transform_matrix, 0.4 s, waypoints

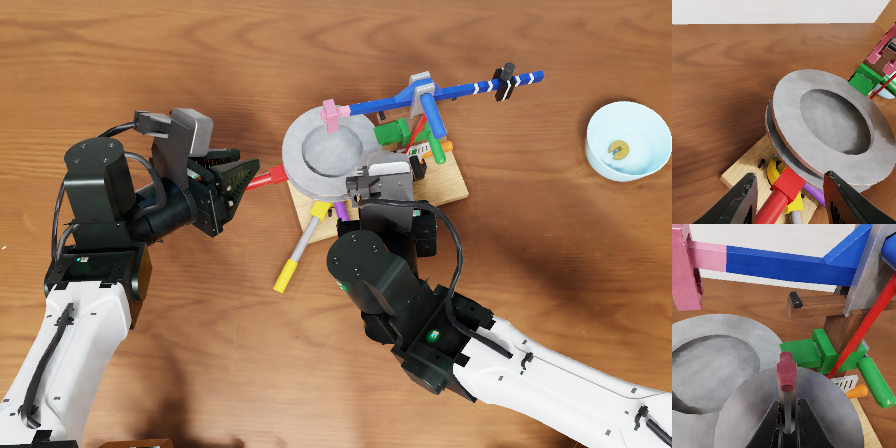R 334 -14 198, 94 2 -33, 6 -99 11, 6. L 359 149 189, 64 -67 -37, -57 -74 37, 31. Camera 35 35 898, 33 1 -94, 1 -100 0
right matrix: 0.326 0.062 0.943 0.334 0.124 -0.992 0.022 -0.014 0.937 0.110 -0.331 0.198; gripper: 0.006
left matrix: 0.519 -0.566 0.640 0.359 0.024 -0.739 -0.674 0.149 0.854 0.365 -0.370 0.189; gripper: 0.031

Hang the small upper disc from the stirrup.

right matrix: 0.361 0.257 0.897 0.346 0.097 -0.967 0.237 0.066 0.927 0.001 -0.374 0.201; gripper: 0.000
left matrix: 0.519 -0.566 0.640 0.359 0.025 -0.739 -0.674 0.149 0.854 0.366 -0.370 0.189; gripper: 0.030
